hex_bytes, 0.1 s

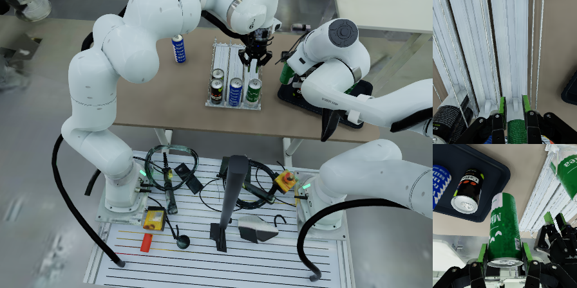R 296 691 687, -1 83 56, -100 1 -3, 53. L 161 799 742, 0 100 -7, 100 -1 -9, 29. Camera 907, 1 90 43, 100 -1 0

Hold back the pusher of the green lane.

80D7FF7EB800800800D957C082B815800800800A59
